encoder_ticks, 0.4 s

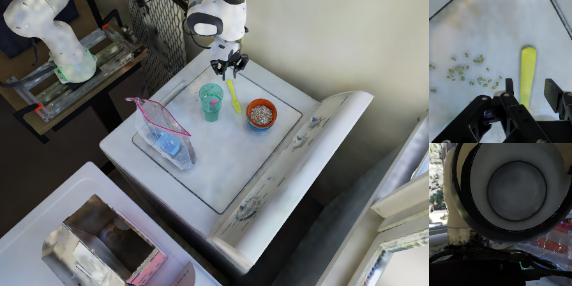R joints 17 28 16 -103 -12 131 71, 560 342 76, 1 0 -100, 56 83 1, 38. Camera 1019 -249 984, -30 33 -89, 74 67 0
2240,2372,2233,873,1913,3540,2858,38

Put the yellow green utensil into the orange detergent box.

2263,2395,2211,894,1886,3539,2884,38
